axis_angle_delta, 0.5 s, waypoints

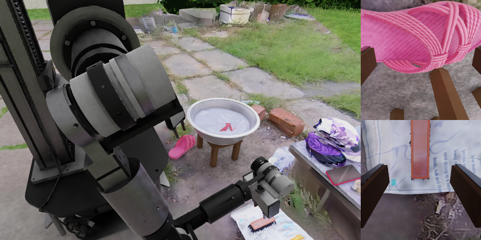R 539 -415 175, 26 0 -96, 0 -100 0, 49. L 476 256 101, 25 -16 -96, 81 57 11, 74. Base. Camera 55 -758 950, 32 76 -56, 92 -38 0

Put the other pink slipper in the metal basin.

right position: 0.0 0.0 0.0; rotation: -0.14 0.72 0.68 0.1; gripper: 4.9
left position: 1.2 -1.4 -2.3; rotation: 0.00 -0.18 0.98 3.0; gripper: 6.0
base: 0.0 0.0 0.0
